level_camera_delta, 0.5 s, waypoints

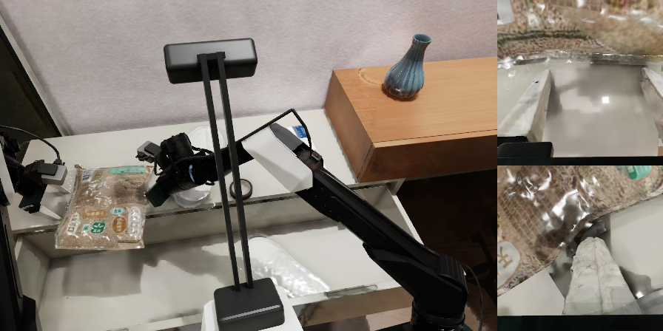R -251 683 488, -72 66 23, 43 16 89, 0. L -484 692 453, 37 93 4, 6 2 -100, 76. Camera 987, 0 77 64, 100 0 0

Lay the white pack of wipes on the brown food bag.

R505503506501501498500 L499500498500500500499
